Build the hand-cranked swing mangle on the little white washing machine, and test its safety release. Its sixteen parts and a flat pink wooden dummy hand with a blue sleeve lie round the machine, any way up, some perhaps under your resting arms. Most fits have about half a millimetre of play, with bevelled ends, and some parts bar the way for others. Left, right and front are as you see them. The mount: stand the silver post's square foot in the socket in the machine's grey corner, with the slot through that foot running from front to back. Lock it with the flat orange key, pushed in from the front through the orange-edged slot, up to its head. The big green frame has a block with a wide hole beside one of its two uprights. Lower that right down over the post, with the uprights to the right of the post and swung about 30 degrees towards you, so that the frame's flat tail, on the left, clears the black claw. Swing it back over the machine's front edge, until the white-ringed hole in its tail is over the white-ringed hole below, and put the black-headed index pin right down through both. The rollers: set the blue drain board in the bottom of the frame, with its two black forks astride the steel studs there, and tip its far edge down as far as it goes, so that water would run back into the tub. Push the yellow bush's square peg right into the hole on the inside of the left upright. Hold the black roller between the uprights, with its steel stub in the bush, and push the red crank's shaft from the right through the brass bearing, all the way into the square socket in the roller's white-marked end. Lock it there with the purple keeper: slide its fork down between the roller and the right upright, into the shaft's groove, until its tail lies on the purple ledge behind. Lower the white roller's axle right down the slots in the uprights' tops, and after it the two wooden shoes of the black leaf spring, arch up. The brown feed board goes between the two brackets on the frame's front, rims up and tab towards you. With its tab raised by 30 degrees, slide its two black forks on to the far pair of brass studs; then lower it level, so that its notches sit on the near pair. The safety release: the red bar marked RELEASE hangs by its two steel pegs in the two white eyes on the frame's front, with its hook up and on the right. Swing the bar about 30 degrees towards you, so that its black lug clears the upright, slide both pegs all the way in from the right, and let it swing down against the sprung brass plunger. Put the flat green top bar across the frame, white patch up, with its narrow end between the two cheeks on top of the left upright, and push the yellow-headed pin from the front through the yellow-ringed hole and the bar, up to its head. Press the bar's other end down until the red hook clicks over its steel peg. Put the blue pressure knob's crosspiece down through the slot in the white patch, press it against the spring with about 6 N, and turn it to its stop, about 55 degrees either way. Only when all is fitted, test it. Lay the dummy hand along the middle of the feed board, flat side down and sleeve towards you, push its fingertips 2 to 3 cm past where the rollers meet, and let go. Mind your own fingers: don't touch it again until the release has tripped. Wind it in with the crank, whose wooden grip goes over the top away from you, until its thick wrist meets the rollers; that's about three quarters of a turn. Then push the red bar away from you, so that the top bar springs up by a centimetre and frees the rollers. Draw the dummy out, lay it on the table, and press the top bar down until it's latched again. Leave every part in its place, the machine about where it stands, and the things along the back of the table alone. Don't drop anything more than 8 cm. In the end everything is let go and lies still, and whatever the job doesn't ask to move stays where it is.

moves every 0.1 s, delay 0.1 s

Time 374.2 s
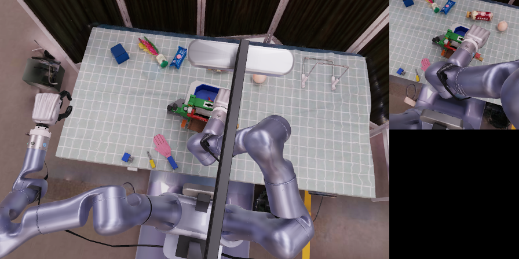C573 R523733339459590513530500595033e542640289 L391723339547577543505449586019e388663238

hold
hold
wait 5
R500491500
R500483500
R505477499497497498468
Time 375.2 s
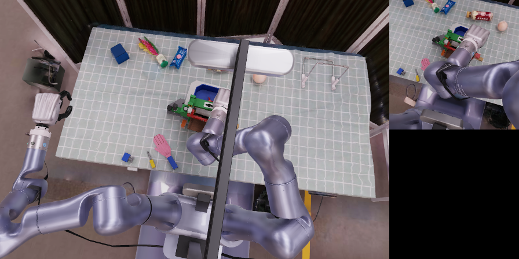C573 R523731339459590512530500595035e543638288 L391723339547577543505449586019e388663238

R512476496493495495468
R511487497494496497488
R508500498496498498506
R505508498
R502508500
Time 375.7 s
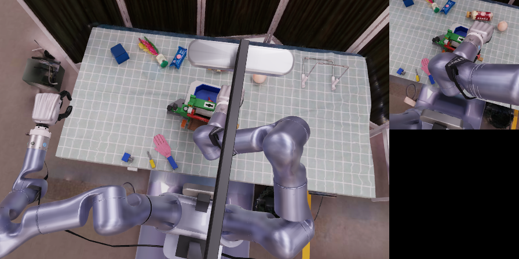C573 R527726337465594501523507597003e549633286 L391723339547577543505449586019e388663238

R500508501
R500508501
R501507501
R501507500
R501505500
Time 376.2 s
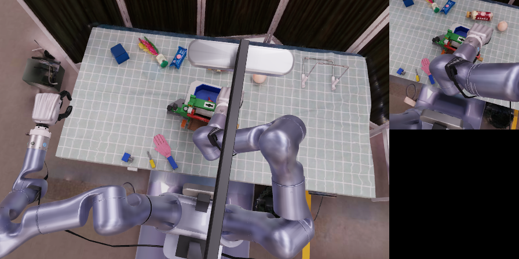C573 R527729337465594501523507597003e548635287 L391723339547577543505449586019e388663238

R501503500
hold
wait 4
R500503500
R500506500
R501506500
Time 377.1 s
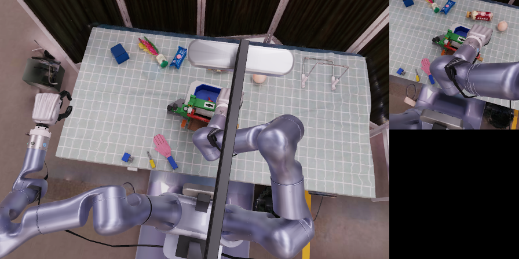C573 R527732337465594501523507597003e547636288 L391723339547577543505449586019e388663238

R501505500
R500506500
R500506500
R500506500
R500507500
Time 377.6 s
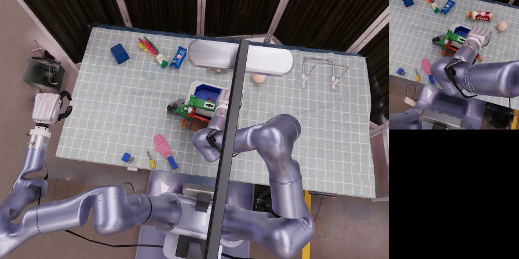C573 R527734337465594501523507597003e547638289 L391723339547577543505449586019e388663238

R500506500
R501503500
R500502499
R500502499
R500502499
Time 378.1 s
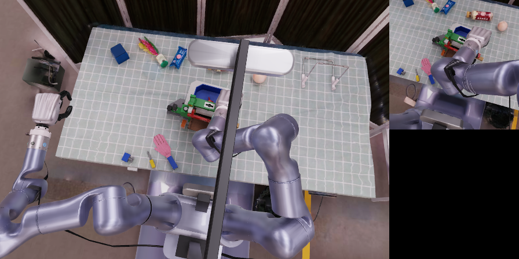C573 R527735338465594502524507597003e546639290 L391723339547577543505449586019e388663238

R500502499
R500502498
R500502498
R500502499
R500492498 L513507503501503505514
R500483498 L526514505502506511514
R500479500 L531515505502507510508
R506478506502499501500 L529516501502506509500
R513476510503499501500 L530518498502507511500
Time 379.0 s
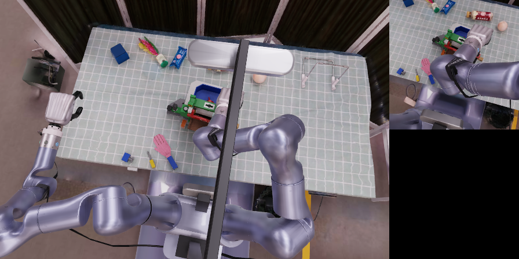C573 R528730337466594501523507597003e549636288 L400728341539582543518448583029e388667239

R514478511503499501500 L529517497502507509500
R519488514504499501500 L526516496502506509500e502517494
R526497518505499501500 L525517494502506510500
R532501520504499501500 L526516492502506510500
R522500514503499501500 L518511495501504506500
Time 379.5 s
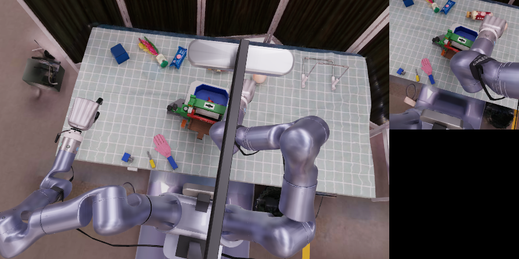C573 R537723345464593507521501598003e559632286 L413737339527587542537450578029e388676237

R523500512503499501500 L517513493501504506500
R528500513504498500500 L520516491502505509500
R536500515504499500500 L526519488501506509500
R523501510 L517512492500504506500
R525501507503499501500 L516513490501504506500
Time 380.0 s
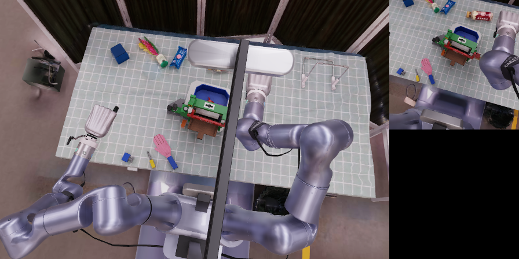C573 R551724352463592512518495598003e571633286 L423744335518589543551455573029e389682235

R530500508505498501500 L519516487502505509500e506515489
R540501508504499500500 L524520484502506510500e508517487
R525501506 L515513490501504507500
R526500503503499500500 L516513488501504506500
R530499503505498501500 L518517484502505509500
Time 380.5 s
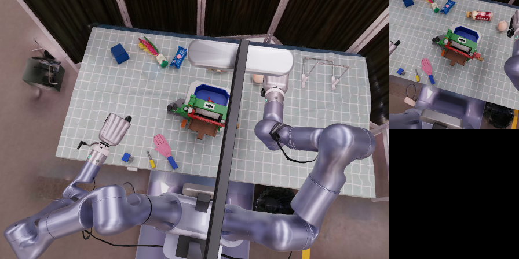C573 R564724356461591516515489598003e582635283 L432751329508589544563461568029e392687232

R541501502504500500500 L523521480501506510500
R528501501 L515514486501504507500
R527501499503499500500 L515514485501504506500
R531500498505498501500 L517518481502505509500
R541502495504499500500 L520522476501506510500
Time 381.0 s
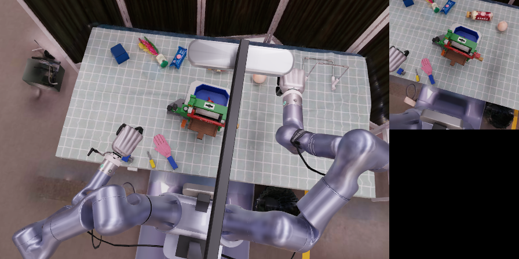C573 R578724357459589522513482597003e593637277 L440760321497588547574470561029e395692228

R527501497 L513514484501504507500
R527500495503499499500 L513514483501504506500e510509488
R530499493505498500500 L515518479502505509500e513511485
R540502489504500500500 L517521475502506511500
R528501492 L513514482501504506500
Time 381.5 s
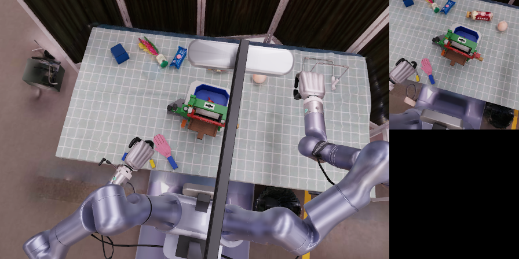C573 R596725354457586528511474596003e604640269 L449770310486585551584482552029e400698222

R526501490503499499500 L512514482501503506500
R528499487505498500500 L513517477502504508500
R538501483505499500500 L516521472501506509500
R527500489503499499500 L511513481501504506500
R525501485503499499500 L510511480501503505500
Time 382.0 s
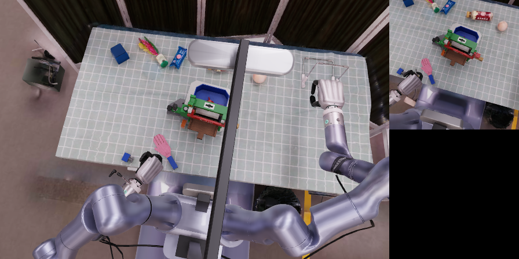C573 R608725349456584532509469595003e611643261 L455777300480582554589492546029e405701218

R525500481505498500500 L510514475502504507500
R534502477504500499500 L513518469501505508500
R523501484503500499500 L509511480501503505500e513504488
R519501482503499499500 L505504492e508501492
R519501476505498501500
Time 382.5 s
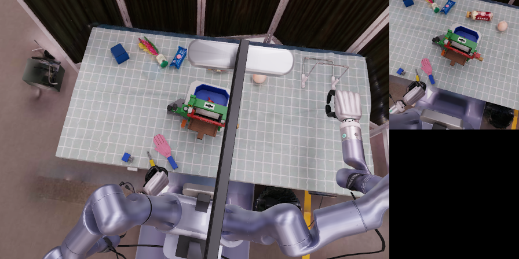C573 R619725340455581536507463592003e615646253 L459784289474578557592501540029e410703214

R526503470505499500500
R517502480503499499500
R513501478503499500500
R512500472505498501500
R517503467505499500500
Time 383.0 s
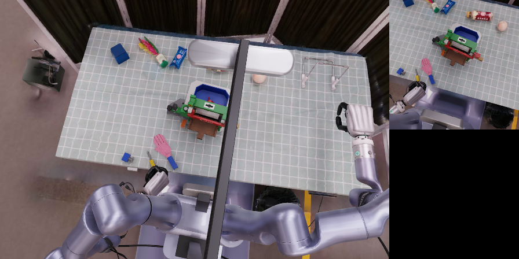C573 R628725328452578541505456589003e619651247 L459784289474578557592501540029e411703213

R511502477504499500500
R506501481503499500500
R503500481503498500500
R503501481503499500500
R502501485503499500500
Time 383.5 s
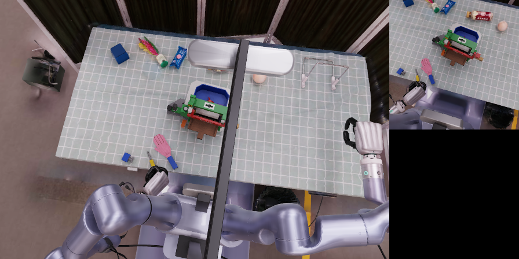C573 R632726317451575545503450586003e621656241 L459784289474578557592501540029e411703213

R501500489
R501500491502499500500
R501500493
R501501493
R501500493501500500500
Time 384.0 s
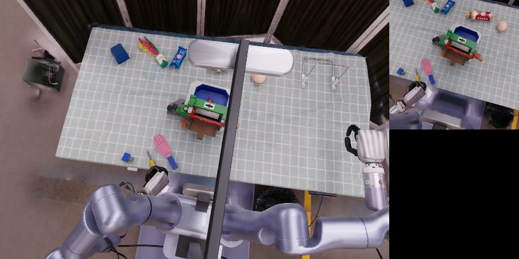C573 R633726312450573547502447585003e622659238 L459784289474578557592501540029e411703213

R501500493
R501500494501500500500
R500500497e501503494
hold
hold
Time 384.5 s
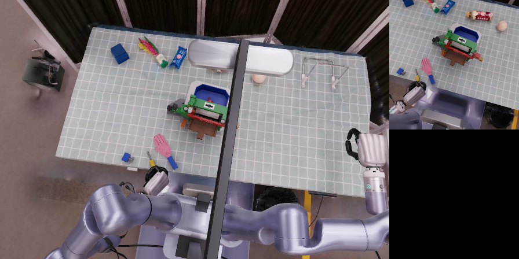C573 R633727309450572547502446584003e622660236 L459784289474578557592501540029e411704213

hold
hold
L498506505
L496511508
L496510509
L498508508
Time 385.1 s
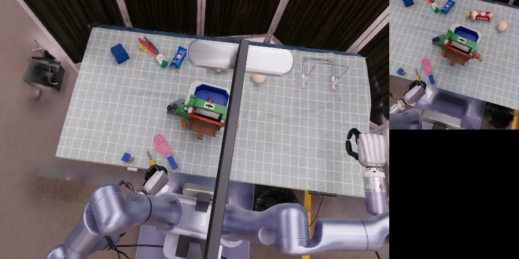C573 R633727309450572548502446584003e622660236 L458787291474578557592501540029e411706215

L498507507
L498506506
L498505505
L499505505
L499505505
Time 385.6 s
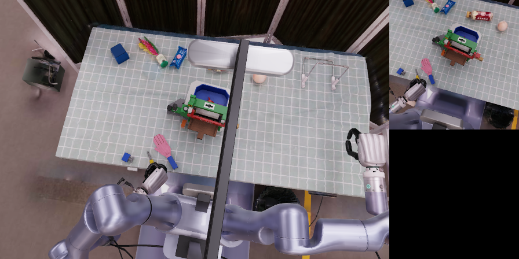C573 R633727309450572548502446584003e622660236 L457790294474578557592501540029e411709218

L498504505
L499502503
hold
L500500501500501500468
L500500500500501500468
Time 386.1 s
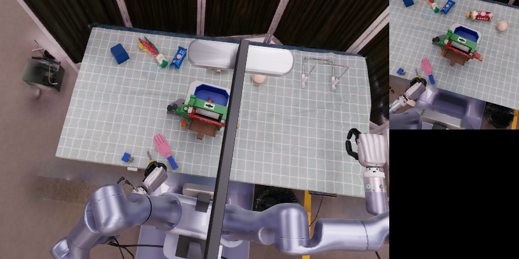C573 R633727309450572548502446584003e622660236 L457791295475578557592501540021e411710219

L499500500500500500492
L499500499500500500492
L499500500500500500492
hold
hold
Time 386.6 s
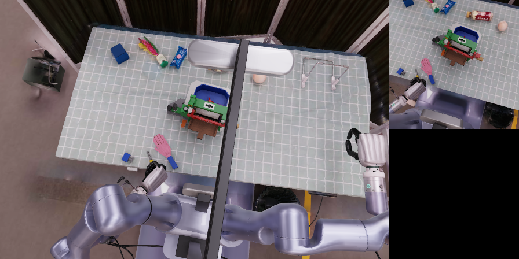C573 R633727309450572548502446584003e622660236 L457791295475578557592500540014e410709219

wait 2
L500485500
L500471500
L505460504501506501492
L510457507501512502492
L516455513502516501492
L519458516503518502492e473473525
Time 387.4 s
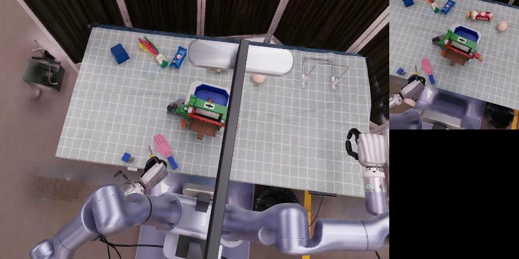C573 R633727309450572548502446584003e622660236 L461774298481577561595500530014e402698220

L522458518504520502492e475475531
L522457520504520503492
L525457522504520503492
L527458522504519502492
L530459523504518502492
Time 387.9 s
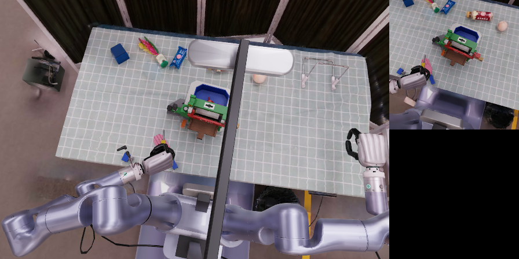C573 R633727309450572548502446584003e622660236 L473751308502574567600501496014e389684239

L533460523504518502492
L526473519503513501492
L517485514503507501492e502498522
L511493509501503501492e502502511
L510494507502503500492
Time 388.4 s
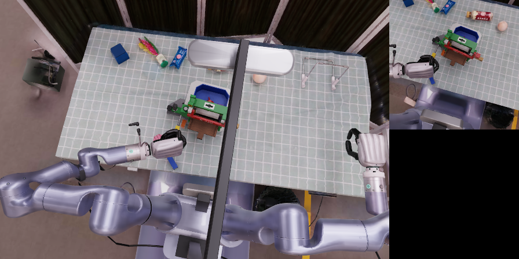C573 R633727309450572548502446584003e622660236 L485738317515572568597503475014e387676260

L508495505
L506496505501502500492
L506496505
L506496505
L505497504500501501492
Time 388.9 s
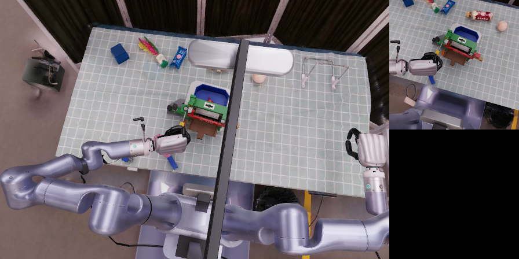C573 R633727309450572548502446584003e622660236 L489735320518571568596504471014e388676264

L505497503
L502498502
hold
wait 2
L501500503
L502500506499501500492
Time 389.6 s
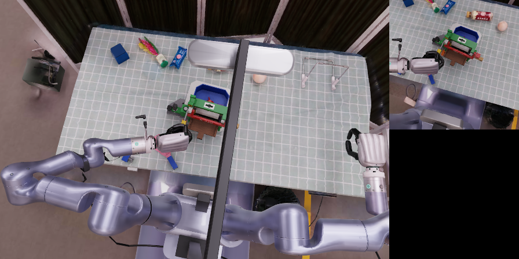C573 R633727309450572548502446584003e622660236 L490734321518571568595504470014e389676267

L503500508
L503499507
L502499505
L503499505
L503500506
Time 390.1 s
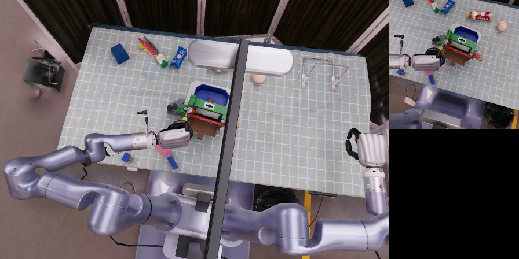C573 R633727309450572548502446584003e622660236 L491734324519572567595504469014e390676270

L502500506
L502500505
L502500505
L502500505
L502500506
